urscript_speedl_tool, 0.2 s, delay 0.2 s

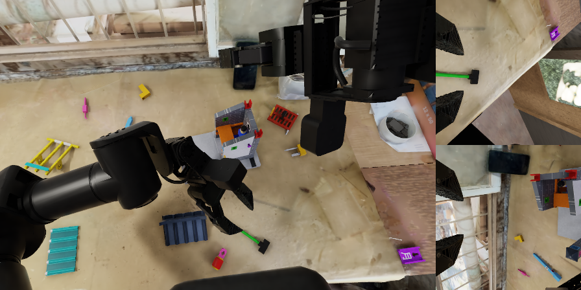R 38 333 321, -42 69 59, -90 -22 -39, 50. L 66 604 73, 60 69 -42, -49 -9 -86, 53. Camera 718, 0 91 40, 100 0 0

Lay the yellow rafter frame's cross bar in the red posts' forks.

speedl(in_tool([0.000, 0.000, 0.000, 0.00, 0.00, 0.00]), a=5) # right
rq_move(120) # right
speedl(in_tool([-0.034, 0.002, 0.117, 0.04, 0.04, 0.11]), a=5) # left
rq_move(112) # left
